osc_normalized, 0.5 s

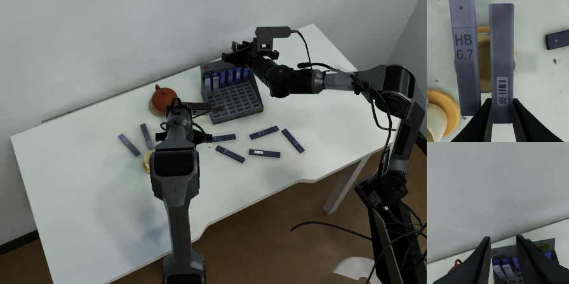R 471 -91 301, 95 -5 -32, -14 -96 -26, 26. L 378 135 61, 16 -9 -98, -48 -88 0, 18. Camera -250 365 1123, 48 -25 -84, -46 -89 0

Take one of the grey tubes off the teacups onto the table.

[0.000, 0.000, 0.000, 0.000, 0.000, 0.000, 0.50, 0.003, -0.003, 0.001, 0.001, 0.005, 0.001, 0.82]
